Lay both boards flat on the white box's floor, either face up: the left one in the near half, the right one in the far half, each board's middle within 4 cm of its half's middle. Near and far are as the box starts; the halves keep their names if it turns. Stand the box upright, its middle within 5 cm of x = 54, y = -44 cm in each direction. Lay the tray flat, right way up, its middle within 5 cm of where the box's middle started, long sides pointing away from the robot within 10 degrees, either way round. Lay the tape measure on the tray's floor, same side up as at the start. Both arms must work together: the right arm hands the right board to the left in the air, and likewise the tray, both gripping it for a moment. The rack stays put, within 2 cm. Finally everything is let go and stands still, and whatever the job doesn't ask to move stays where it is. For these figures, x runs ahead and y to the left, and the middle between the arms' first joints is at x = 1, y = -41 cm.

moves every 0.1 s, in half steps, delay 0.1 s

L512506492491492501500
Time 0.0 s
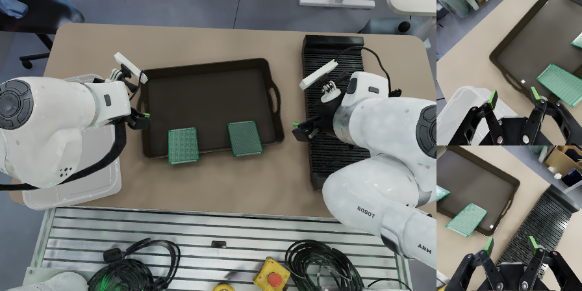C570 R558659331483586548579483558083e601547209 L449663336520587545584508447084e398549219

L526510485481482503500
L538510483474478504500
L537512485474476504500
L536514483474476504500
L536514483474476504500
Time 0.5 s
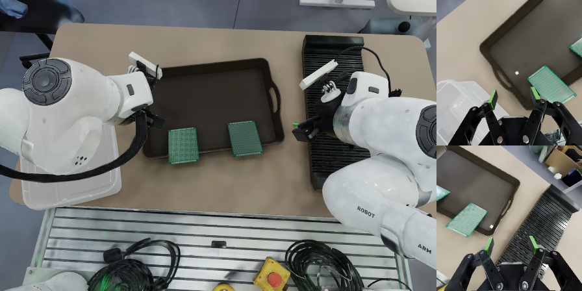C570 R558659331483586548579483558083e601547209 L456666331512595530592501461084e402549222

L536512483472476503500
L536514483472476503500
L540514482472478503500
L540512482474476504500
L538512482475476502500
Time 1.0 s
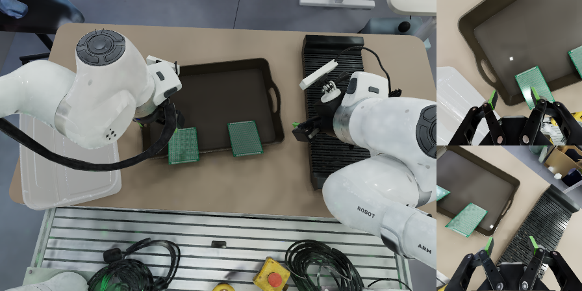C570 R558659331483586548579483558083e601547209 L465670326504600507599497483084e406550231

L539512480475478502500
L524506489484486502500
L520504493487488501500
L518504488487486501500
L523508488484488502500
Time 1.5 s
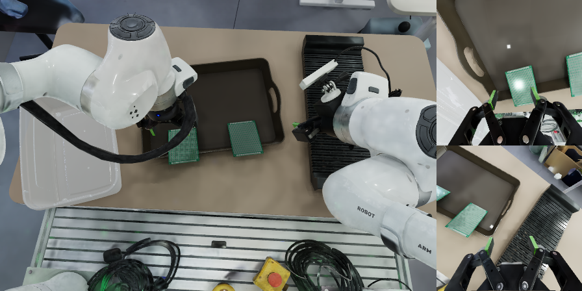C570 R558659331483586548579483558083e601547209 L472672322502600491600498501084e410553240

L519506495488492502500
L513502495491492501500
L511502494491492501500
L514502493491492501500
L516504494491492501500
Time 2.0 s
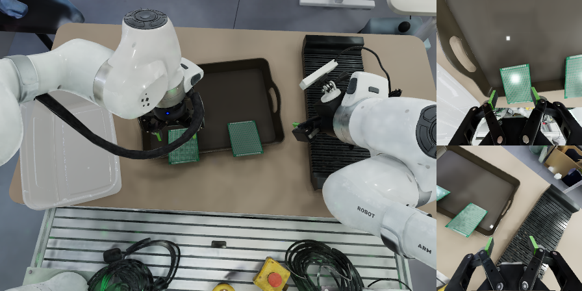C570 R558659331483586548579483558083e601547209 L476674320502598481600499509084e412554245

L514504493491492501500
L509502495495496502500
L506500501
hold
hold
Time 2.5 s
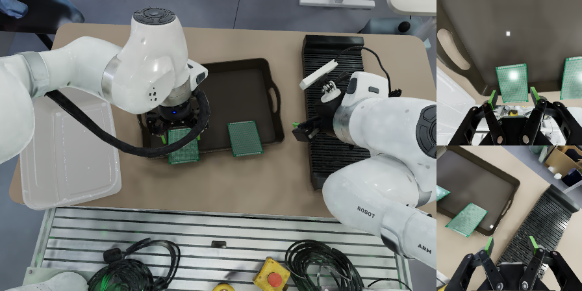C570 R558659331483586548579483558083e601547209 L479675319502597476599501513084e414556248

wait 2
L500516496498498499500
L499534491
L501536492
L502524494
L504512495
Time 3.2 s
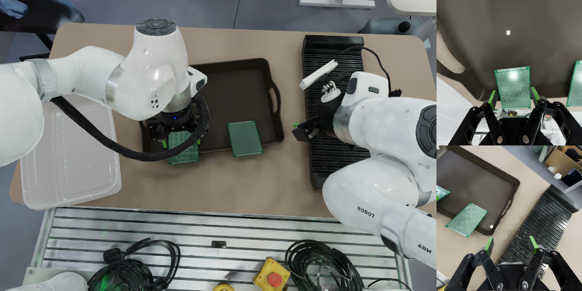C570 R558659331483586548579483558083e601547209 L478680317502597476599501514084e414557250

L502516494
L502520494
L504518495
L503510497
L503502499
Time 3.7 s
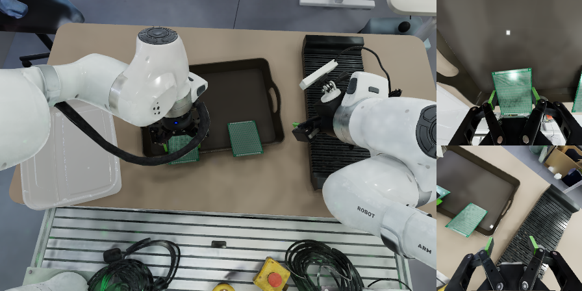C570 R558659331483586548579483558083e601547209 L479684316503597476599501514084e415557250

L502500501501500498460
L502500501501500498460
L501500498501500498460
L501500498501500498460
L501500498500500500460
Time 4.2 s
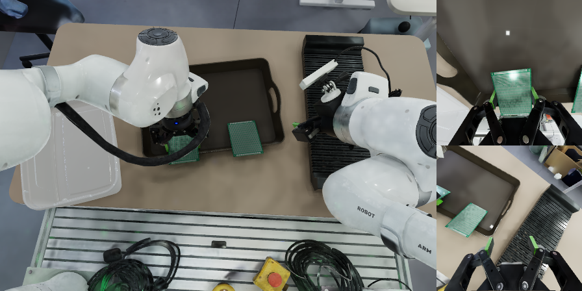C570 R558659331483586548579483558083e601547209 L479684316503597476599500514080e415557250

hold
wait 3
R489502500492504499500 L500472500
R480504500483508495500 L500444500
R474502504481508494500 L498422499
R480502507483510495500 L497424497
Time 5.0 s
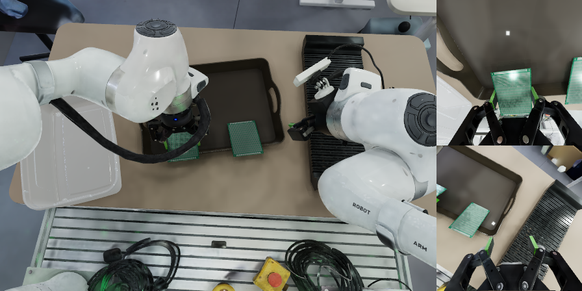C570 R555660330486590542581486557083e600547210 L479677316503597476599500513080e414556248

R481506503484508496500 L498432499
R488502503491504496500 L497454501
R485502504488506497500 L488452497
R483508499481510494500 L478446495503498499490
R477504503483508495500 L480444496
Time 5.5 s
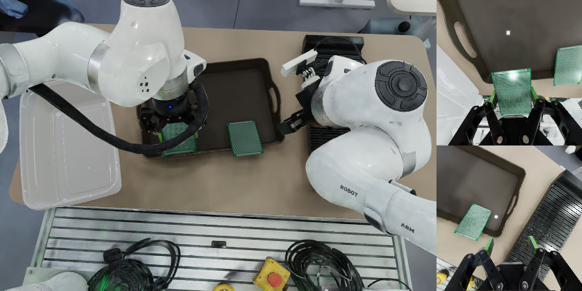C570 R551661330492595530584491553083e597547215 L478662316503597476599501514080e411553240

R475504507483510495500 L465458490504500500490
R478512501478512495500 L452474486506498501490
R466512503473512493500 L433476484510496502490
R466508507475512493500 L430482481511498500490
R468510504475512493500 L432502482510498502490
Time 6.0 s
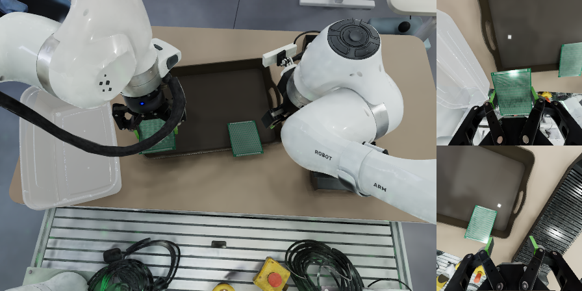C570 R543664331499599511589496545083e593550226 L466652313502598482599501516080e405550227

R466512503475512493500 L430508485511496500490
R466514503475512493500 L431504484511498500490
R465514505475512493500 L431504484511498500490
R466514503475512493500 L431506484512498503490
R464514502472512495500 L431506484512498503490
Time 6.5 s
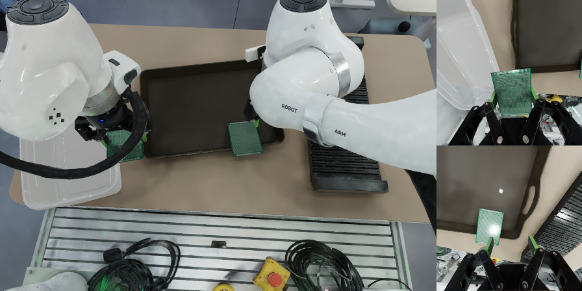C570 R535668331505599487594500535083e588556242 L448653309501600491598501519080e399549211

R466516503472512495500 L429504483510496502490
R465516505475514493500 L429504483511496500490
R465516505475514493500 L431504484511498500490
R466516503475512493500 L434504482510498502490
R481508505486506496500 L458502491506498502490
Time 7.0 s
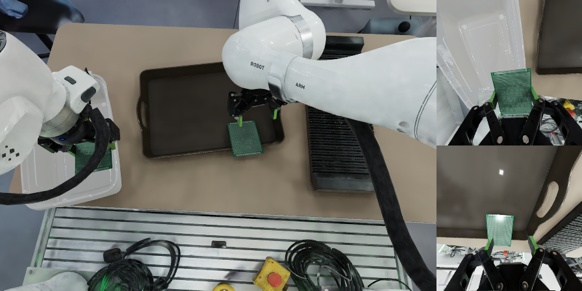C570 R527673331507593463597502523083e582568259 L430654304500600500598500522080e394552196

R483508504488504497500 L466502492506500501490
R482506497486506496500 L466502494506500501490
R480512502484508496500 L456502490506498501490
R486512507490506498500 L471502492
R490502502492504499500 L480502496504500500490
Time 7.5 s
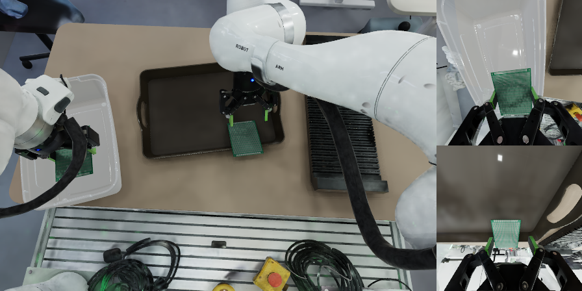C570 R522676331507587451598501517083e577578268 L420655302498600505597500524080e393555187

R491498501494504498500 L479500498
R491506501494502498500 L478500495504500500490
R491506501494502499500 L483500495
R493502501494504499500 L486502496504498502490
R494502504494504498500 L484500497
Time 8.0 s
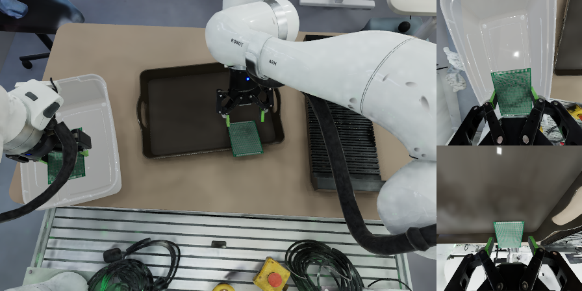C570 R520677331507584446599501515083e576583271 L416655301498600507597500524080e392557184

R493504501 L482500497
R494502499498500499500 L488500497
R498500499 L494500498
hold
hold
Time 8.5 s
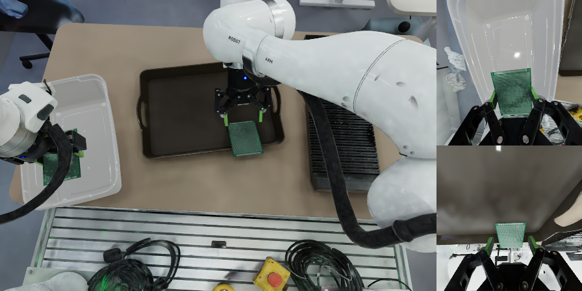C570 R519678331507583444599500513083e575586272 L414656301498600508597500525080e392558182

hold
hold
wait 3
L500522500
L501546498
R500514489 L502566501
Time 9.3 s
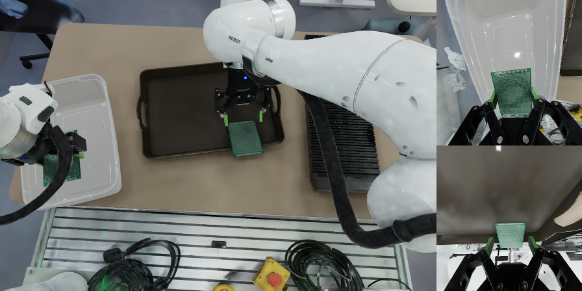C570 R519678331507583444599500513083e575586272 L413658300498600508597500525080e392557183

R503528477501502503500 L503568503
R503530477 L505566504
R504516484 L506568502500498500490
R502510490 L504566502
R500516489 L502564501
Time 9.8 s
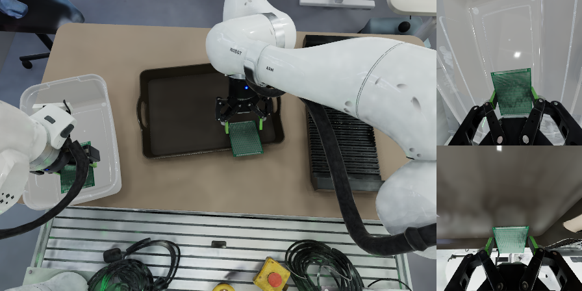C570 R520683327506583444599501512083e576583271 L414676299498600508597500525080e394553192

R500516489 L501550503
R500512489 L500540504
R501506494 L500518504
R502502496 L499506502
R500498500500500500460 L499498502500498500514
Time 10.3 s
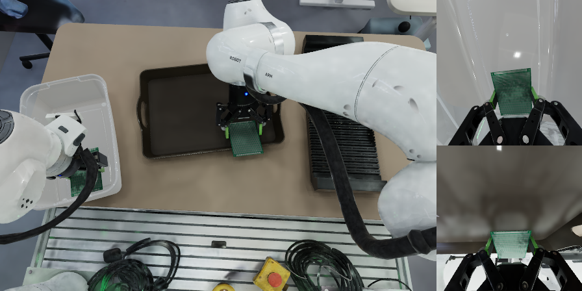C570 R520686325506583444599501512083e576583270 L414686300498600508597500525080e396550203

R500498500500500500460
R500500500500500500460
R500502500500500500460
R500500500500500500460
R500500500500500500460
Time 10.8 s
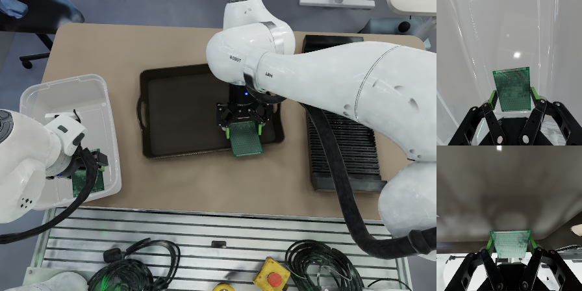C570 R520686325506583444599501512079e576582270 L414685300498600508597500526084e396551201

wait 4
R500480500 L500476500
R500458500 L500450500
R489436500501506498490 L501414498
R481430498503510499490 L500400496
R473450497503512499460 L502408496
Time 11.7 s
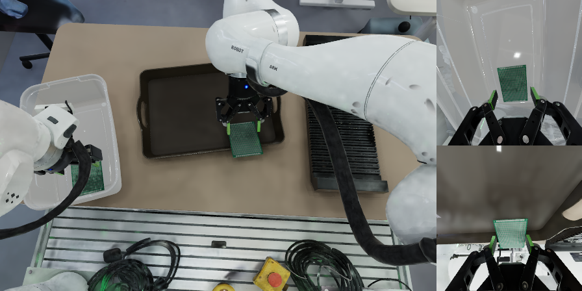C570 R518677326505583445600501510067e576580269 L414673300498600508596500526084e395553193

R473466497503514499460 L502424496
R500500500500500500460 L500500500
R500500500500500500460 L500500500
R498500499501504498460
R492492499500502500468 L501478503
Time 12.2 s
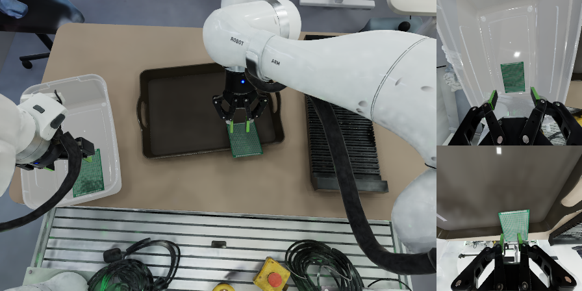C570 R515672325502584446600500504027e576578267 L414663300498600508597500526084e393556186

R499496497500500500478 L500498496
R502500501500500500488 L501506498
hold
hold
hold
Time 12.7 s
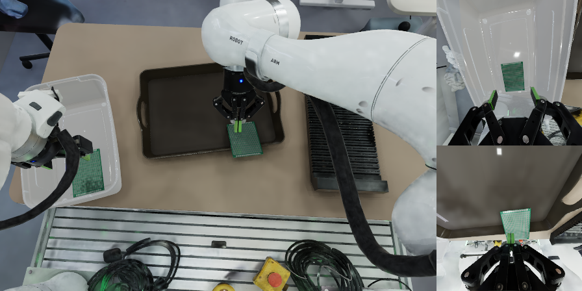C570 R515671325502584446600500503000e576578267 L414662300498600508597500526084e393556185

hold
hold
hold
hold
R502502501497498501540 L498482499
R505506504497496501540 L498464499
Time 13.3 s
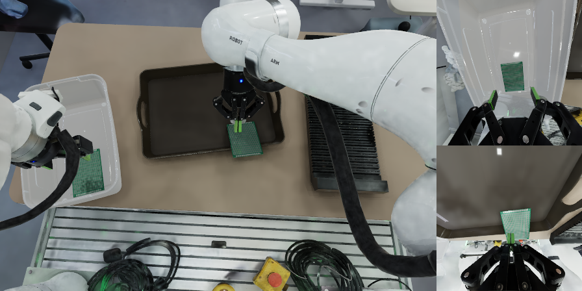C570 R515671325502584446600500504001e576578267 L414662300498600508597500526084e393557184

R505510509498496499540 L499444497
R504512510498496499540 L499446497
R506508507498496499540 L499454497
R504506506500498500540 L499476497
R506506507500498500540 L499480497
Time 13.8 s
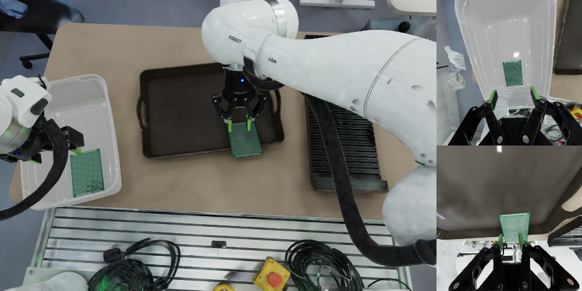C570 R516674327503583445600500507044e575581269 L414650300498600508597500526084e392559180

R506508507498496499535 L500478500
R507510509498496499526 L500474500
R505508509498498499517 L499480497
R506508507498498499508 L499492497
R508508508498496499500 L499496497
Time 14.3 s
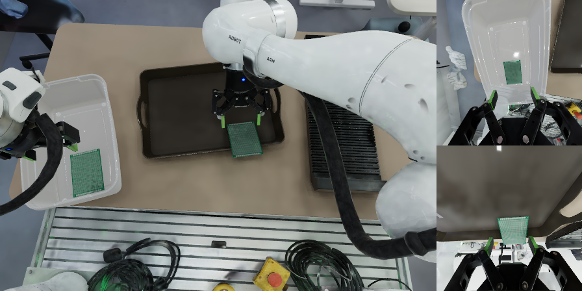C570 R517675328505583444600501509084e575583270 L414646300498600508597500526084e392559179

R507510509
R505508509498496499500
R506508507
R504506506
R503504503
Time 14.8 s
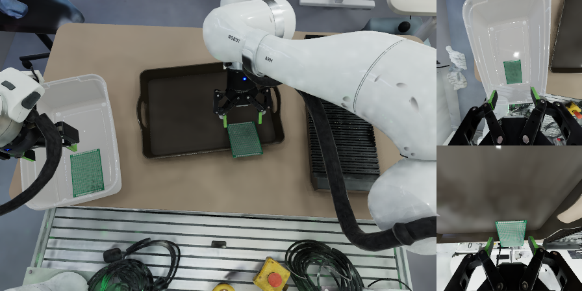C570 R518677329506582443599500512084e574586272 L414646300498600508597500526084e392559179

hold
hold
hold
hold
R501512492
R502522486500498500500
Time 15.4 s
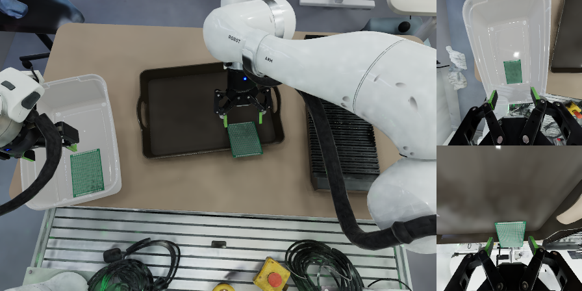C570 R519678329507582443599500512084e575586272 L414645300498600508597500526084e392559179

R501524483
R501516487
R502512490
R501508494
R500508496
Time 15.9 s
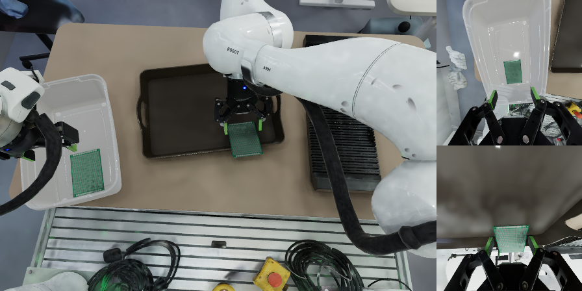C570 R519682326507582443599500513084e575584271 L414645300498600508597500526084e392559179

R501508494
R501510494
R501512492
R499510493
R499508493
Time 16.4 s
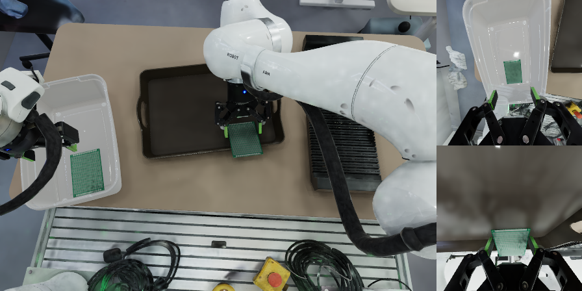C570 R519685325507582443599500513084e575584271 L414645300498600508597500526084e392559179

R499504497
hold
R500498500499500502460
R501500498499500502460
R501500498500500500460
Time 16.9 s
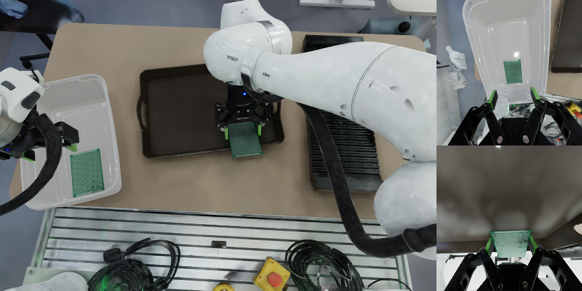C570 R519686324507582443599501513080e575583271 L414645300498600508597500526084e392559179

R499500497500500500460
R498500499502500501460
R500500500500500500460
hold
hold
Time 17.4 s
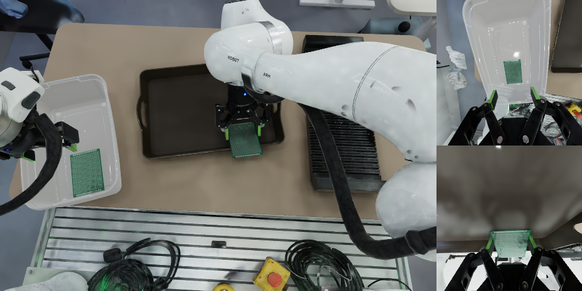C570 R519685324507582443599501513079e575583270 L414645300498600508597500526084e392559179

hold
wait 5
R499476502 L524500506506510501500
R497450501502502501490 L548500510511520500500
R487430501503508499490 L565504510512526497500
R477430497503512497490 L563506510512526497500
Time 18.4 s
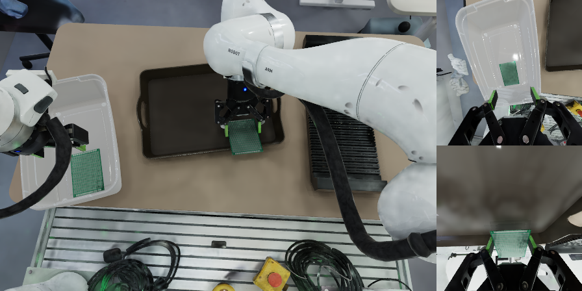C570 R518679325506582443599501512079e575582270 L421645301499599513599499516084e390560179

R482464497503508499490 L537504509508516497500
R472474499504514500490 L544504508508516497500
R460470498505522498490 L555502513510524496500
R444464498509528499490 L574506514514530497500
R438470497510530498490 L570508515514528497500
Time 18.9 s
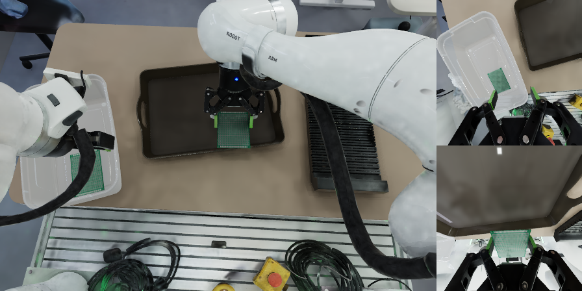C570 R510668325499584446600499496079e575578266 L435645304504597523600497494084e387559180

R442482499510530498490 L565504515512528497500
R441484501508530497490 L568504514512528497500
R439480500510530498490 L570504515513528495500
R442480499510528498490 L568506514513528495500
R468488497507518499490 L538506508508516497500
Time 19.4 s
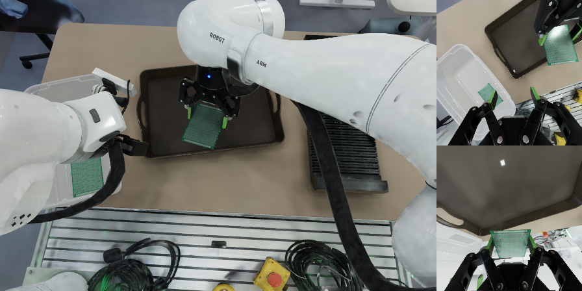C570 R493662325487589456595498469079e573575262 L453646307514594533594497467084e385556187

R474490500504514500490 L532504507507512499500
R471490503504518500490 L535500509507516499500
R463488500505518498490 L542504509507516499500
R476492496505512498490 L527504509505510498500
R487494501503510499490 L518500508504508500500
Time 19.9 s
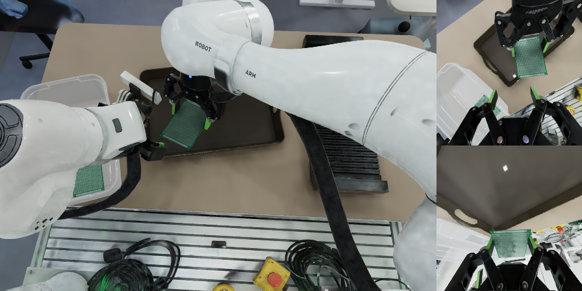C570 R484659325482591462589499455079e571573259 L463646309520591536589499454084e386554192

R488494502502510501490 L518502503503510499500
R485494500502508501490 L520504504503508499500
R486494498503506499490 L517502505503506499500
R489496500503506499490 L516502504503506499500
R488496502503506499490 L516502504503506499500
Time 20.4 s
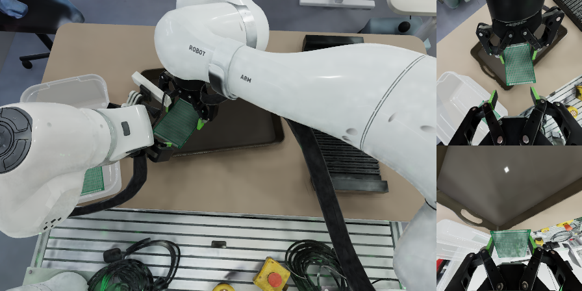C570 R481658325480591465586500449079e570572258 L467646309523590538586500448084e386553195

R488496502503508499490 L515504506503506499500
R494496499 L509502504
L503500503
hold
hold
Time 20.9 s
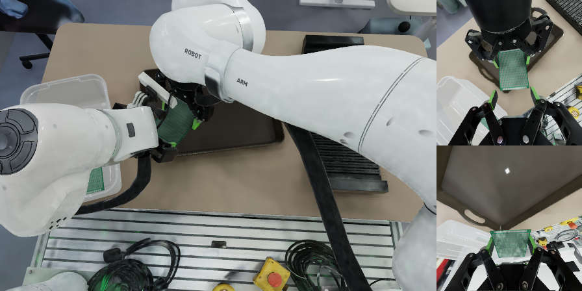C570 R479657325479592467584500445079e569572257 L469646310524589538584500446084e387553196

hold
hold
hold
hold
hold
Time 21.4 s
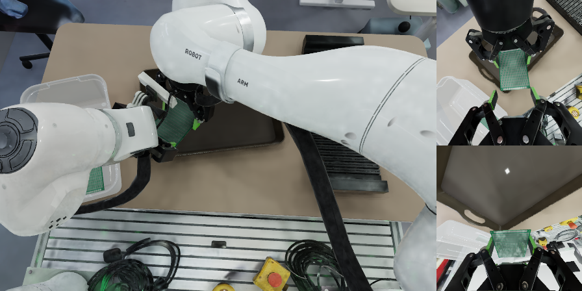C570 R479657325479592467584500445079e570572257 L469646310524589538584500446084e387553197

hold
L508502501
L514506504
L513512505
L506514507
L501514507
L501516507
